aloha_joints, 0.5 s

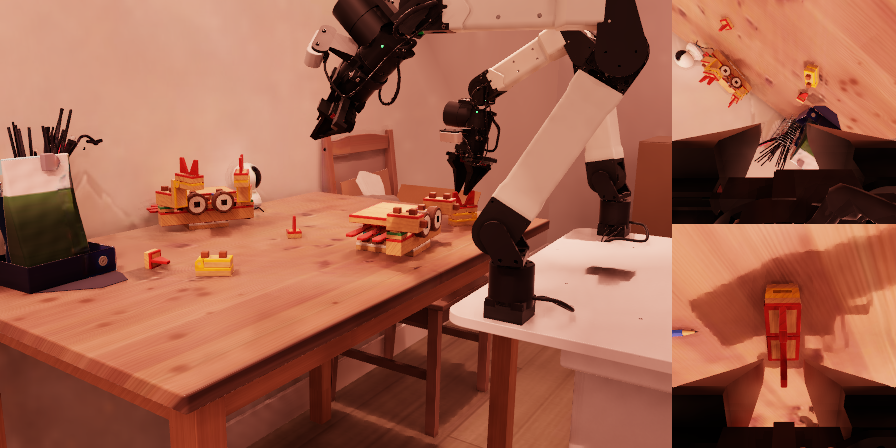R joints -5 101 71 -53 -14 -64, 345 -299 87, 12 23 -96, -86 51 1, 32. L joints 13 58 60 -42 17 -29, 310 319 273, 76 -12 -64, -32 80 -52, 45. Camera -296 1139 334, 56 -80 -21, -82 -58 0
[0.229, 1.015, 1.040, -0.736, 0.295, -0.502, 0.51, -0.095, 1.761, 1.243, -0.930, -0.236, -1.118, 0.37]

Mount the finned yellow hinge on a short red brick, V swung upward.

[0.229, 1.015, 1.040, -0.736, 0.295, -0.502, 0.52, -0.141, 1.748, 1.160, -0.833, -0.315, -1.163, 0.61]
